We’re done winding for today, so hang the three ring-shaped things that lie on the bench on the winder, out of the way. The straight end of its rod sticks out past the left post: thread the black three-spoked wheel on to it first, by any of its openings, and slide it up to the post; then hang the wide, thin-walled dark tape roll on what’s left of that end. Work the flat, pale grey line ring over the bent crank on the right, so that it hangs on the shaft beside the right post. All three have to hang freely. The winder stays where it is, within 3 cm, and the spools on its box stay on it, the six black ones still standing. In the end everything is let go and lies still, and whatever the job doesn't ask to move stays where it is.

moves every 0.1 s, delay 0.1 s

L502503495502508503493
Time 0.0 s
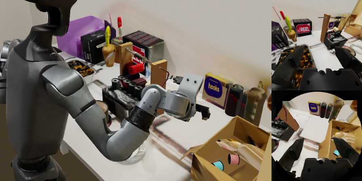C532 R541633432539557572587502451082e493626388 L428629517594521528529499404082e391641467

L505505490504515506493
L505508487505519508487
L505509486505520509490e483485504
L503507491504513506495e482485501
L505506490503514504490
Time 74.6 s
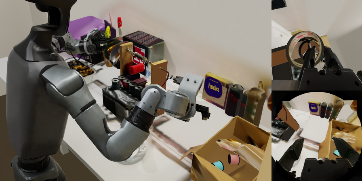C532 R541633432539557572587502451082e493626388 L475624536596477487475406478021e417621508

L493500503
L488502503
L489503503
L488504503
L487505503
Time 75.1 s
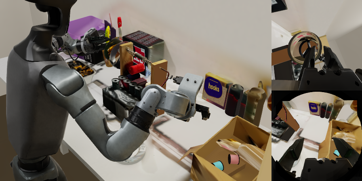C532 R541633432539557572587502451082e493626388 L472624537596476487474406477021e416620509

L489504503
L489504501
L488504501
L487502500
L489500500
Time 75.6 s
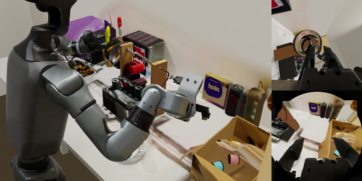C532 R541633432539557572587502451082e493626388 L467625538596477488474406478021e414619509

L489501500
L493500500
L494501499
L493501499
L492499499
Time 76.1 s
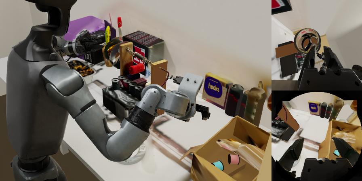C532 R541633432539557572587502451082e493626388 L463626538597477487475406477021e412619508

L493497500
L494497500
L494497500
L493498500
L493497500
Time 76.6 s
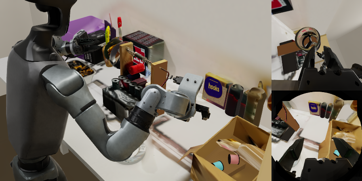C532 R541633432539557572587502451082e493626388 L461626537597478487475406477021e410619508

L493497500
L493497500
L494497500
L494497500
L493498500
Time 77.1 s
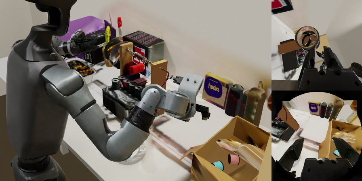C532 R541633432539557572587502451082e493626388 L459626537597478487475406477021e408619508

L493498500
L495498500
L497497500
L498497501
L499498501
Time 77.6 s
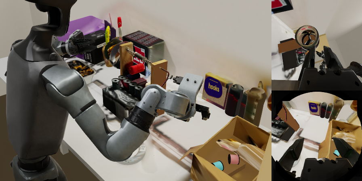C532 R541633432539557572587502451082e493626388 L457626537596477487475406477021e407619507

L499498501
hold
hold
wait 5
R495507512497496497492
R490515525493492495492
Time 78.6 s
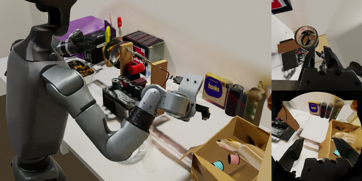C532 R541633432539557572587502451082e493626388 L457625537596477487474406477021e407619507

R489517530491491493495
R487518530491491493489
R483519530493490493489
R481519530493490493494
R478519527494490494490
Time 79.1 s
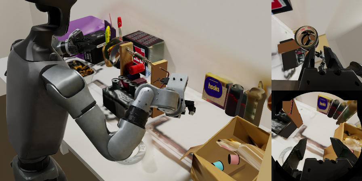C532 R534641444533562571593491465065e491630392 L457625537596477487474406477021e407619507

R475521524495491496490
R473521524496492497494
R482513516497495498500
R480514511497496499490
R474518509497497501490
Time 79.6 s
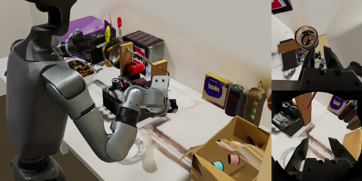C532 R524648453527565571596486476055e488634396 L457625537596477487474406477021e407619507

R467522512497496502495
R478514509498497501500
R477514504497498502500
R472517501496499503500
R464521501495498504500
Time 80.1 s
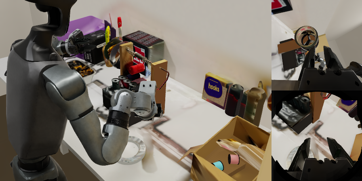C532 R514656456522569569597487481046e484637396 L457625537596477487474406477021e407619507

R475513501496499502500
R475513497495500503500
R471516492494501505500
R464519490493501506500
R475512493496500504500
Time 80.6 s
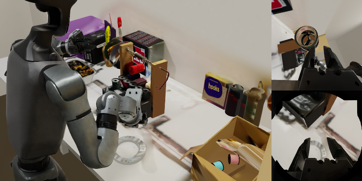C532 R500664454517576562598493483046e478640395 L457625537596477487474406477021e407619507

R477510491494500504500
R476510488493501504500
R477511485491502503500
R483508487493502501500
R486506489494501501500
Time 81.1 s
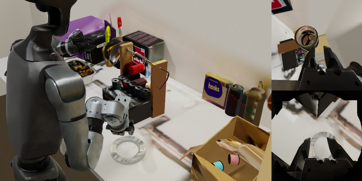C532 R490669449512582555598498482046e470643396 L457625537596477487474406477021e407619507

R486505492496500502500
R488504493496500501500
R488504494497500502500
R489503495497500502500
R489502496497500502500
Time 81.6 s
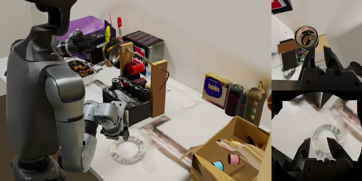C532 R486671444512587548598497480046e465643394 L457625537596477487474406477021e407619507

R489502497497500502500
R490502497499500502500
R492501499
R494500501
R495500502
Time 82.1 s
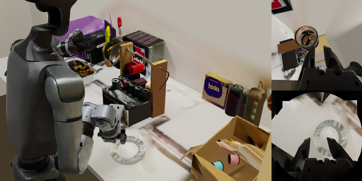C532 R484673442512588546598498480046e463643393 L457625537596477487474406477021e407619507

R495500502
R495500502
R495500502
R496500501
R497500500
hold
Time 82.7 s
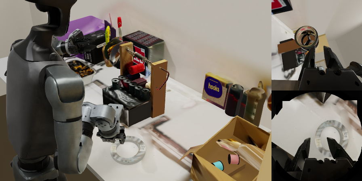C532 R483673442511588546598498480046e463643393 L457625537596477487474406477021e407619507

hold
hold
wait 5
R500502499500492500500
R499504497501485500500
R498507499504485500500
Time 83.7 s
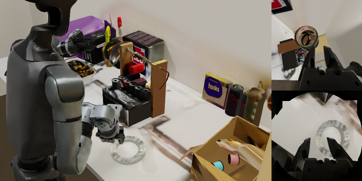C532 R482673442508588547599499485046e462643392 L457625537596477487474406477021e407619507

R499507502507491499500
R502505503507496499500
R503504504506499499500
R502505504505501499500
R501505502504502500500
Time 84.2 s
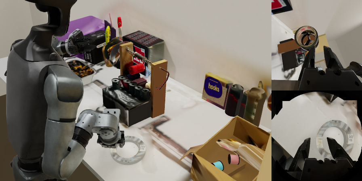C532 R482676442504585553600499495046e456640387 L457625537596477488474406477021e407619507

R501506501503502500500
R501506501501503500500
R500505501501502500485
R500503500500501500485e494500503
R499501500500500501492
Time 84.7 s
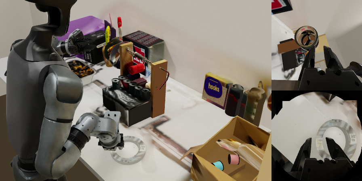C532 R482678442506583556600498491036e452640388 L457625537596477488474406477021e407619507

hold
hold
hold
R500501499500500500469
R500501500500500500469
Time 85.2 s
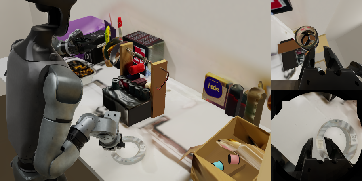C532 R482678442506583556600499491032e451640388 L457625537596477488474406477021e407619507

R499501500500500500482
R500500500500500500482
R500500500500500500482
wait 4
R502490498501500500490
R504480497503501500490
R505473496509501499490
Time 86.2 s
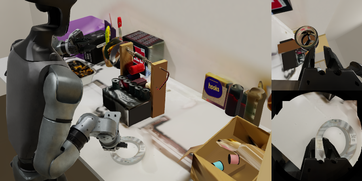C532 R482678441506583555600500490019e450640387 L457625537596477488474406477021e407619507

R507471496515502497490
R506472497521501498490
R509470500524501496490
R513466501526500496490
R515465500526499496490
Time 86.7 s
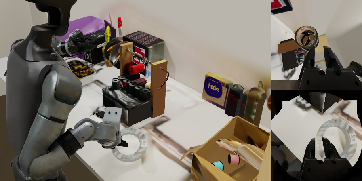C532 R484667439508568573599503487019e445636384 L457625537596477488474406477021e407619507

R519463500525497497490
R520461500524496498490
R526458504523495501490
R529457506522494505490
R532459510520493510490e556505495
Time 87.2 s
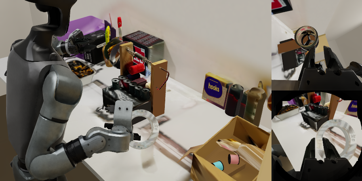C532 R494651441505537593600506492019e450638385 L457625537596477488474406477021e407619507

R533462512518493514490e559498496
R531466515515492517490
R530469518514493519490
R527475518512493521490
R524478518511492522490
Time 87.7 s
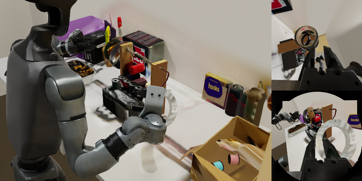C532 R508636449488514598596527508019e475638388 L457625537596477488474406477021e407619507

R520482519509492522490e537485512
R518483519509492521490e533483511
R516484520509493521490
R515484521510494521490
R510488513507496514490
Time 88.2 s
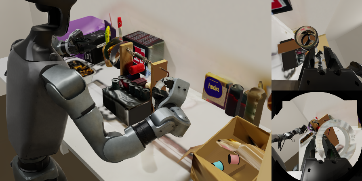C532 R516629458476497597581555522019e489633395 L457625537596477488474406477021e407619507

R509489510506497512490
R507487511507497511490e512490508
R508485513508497511490e513489509
R506488509506498507490
R505488508506498505490
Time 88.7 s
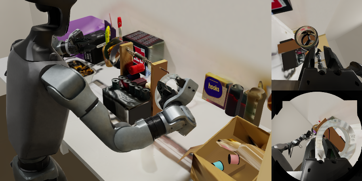C532 R519627463474487596567569528019e494630400 L457625537596477488474406477021e407619507

R506487507505499505490
R506486507506499505490
R505486507506498506490
R504486508507498506490
R504486507506498505490
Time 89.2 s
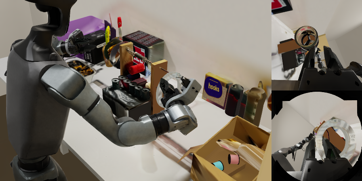C532 R521627466475481595559575530019e497628404 L457625537596477488474406477021e407619507

R503488505505499502490e506493502
R502488502504499499490e505493499
R502488502504499497490
R501488502504500498490
R502487501504500498490
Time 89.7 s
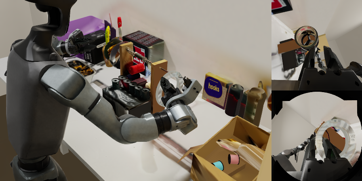C532 R522626467475478594554578532019e498626405 L457625537596477488474406477021e407619507

R502486500504500497490
R502490500503500498490
R502493500503500498490
R501495500
R501498500
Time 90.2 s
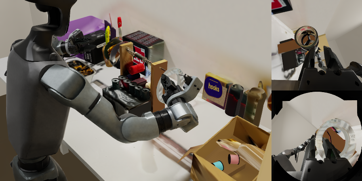C532 R522624468474475593555576535019e498626405 L457625537596477488474406477021e407619507

hold
hold
R497500502498499499490
R495499505496498497490
R492499509497498498490
R491501511
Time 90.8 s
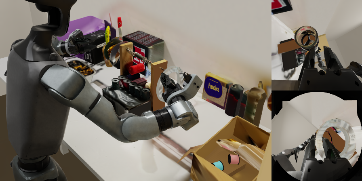C532 R521623468473477594556575535019e498626405 L457625537596477488474406477021e407619507

R489502512501501501490
R490503510503502503490
R491502509504503504490
R492501509504503504490
R491501510504503503490
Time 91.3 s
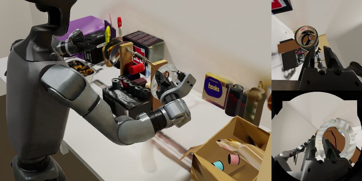C532 R517623473475474593555575536019e495630407 L457625537596477488474406477021e407619507

R491501511503503502490
R491501511503502502490
R492500511502502501490
R494501508
R497502507501501501490
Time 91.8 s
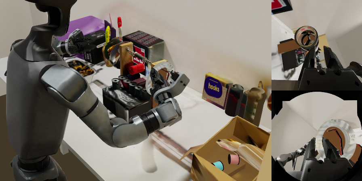C532 R514623477479469593554576537019e491634409 L457625537596477488474406477021e407619507

R499504507
R500505506
R501505506
R501506507
R502507508
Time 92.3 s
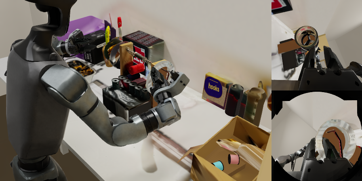C532 R515623479481467593554575538019e491634411 L457625537596477488474406477021e407619507

R500506506
R498505503
R496504502
R496503502
R496503502
R496503502
R497503502
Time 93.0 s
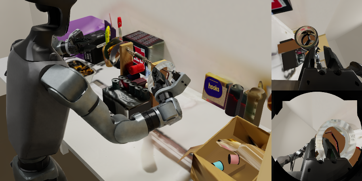C532 R516624481481467593554576537019e492633412 L457625537596477488474406477021e407619507

R498502501
hold
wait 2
R499500500500500500514
R499499500500500500509
R501502492500500500507
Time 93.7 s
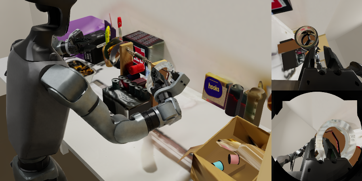C532 R515625481480468593554575538024e492633412 L457625537596477488474406477021e407619507

R504505485
R503505478
R502504476
R501502483
R498497485
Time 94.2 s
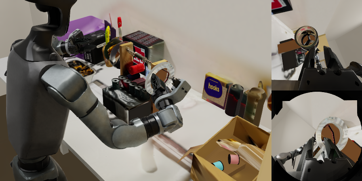C532 R515628474480469593553576537028e491634407 L457625537596477488474406477021e407619507

R497497486
R496497485
R498496487
R498496489
R499496490
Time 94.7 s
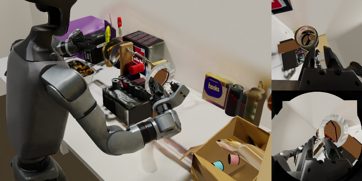C532 R513628469480469593553576537028e489635403 L457625537596477488474406477021e407619507

R499497490
R500498490
R500498491
R501497494
R501497496
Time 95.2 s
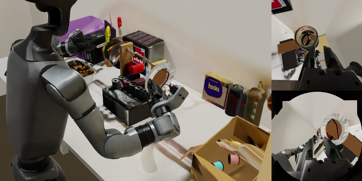C532 R512627466480468593553576537028e488636401 L457625537596477488474406477021e407619507

R502498497
R502499497
R503499497
R503499497
R502499498
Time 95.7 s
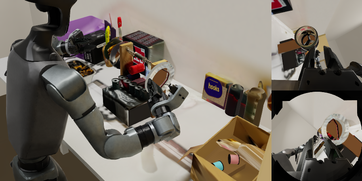C532 R512627465480468593554576538028e488636400 L457625537596477488474406477021e407619507

hold
hold
hold
hold
hold
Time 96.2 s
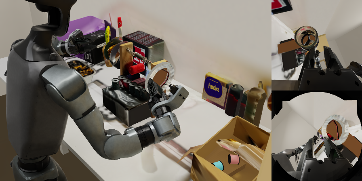C532 R513627465480468593554575538028e488636400 L457625537596477488474406477021e407619507

hold
hold
hold
hold
hold
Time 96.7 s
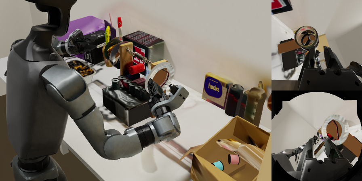C532 R513627465480468593554576538028e488636400 L457625537596477488474406477021e407619507

hold
hold
hold
hold
hold
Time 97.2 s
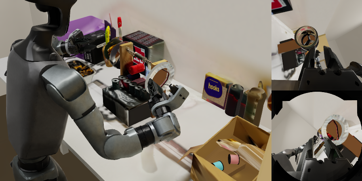C532 R513627465480468593554576538028e488636400 L457625537596477488474406477021e407619507

done
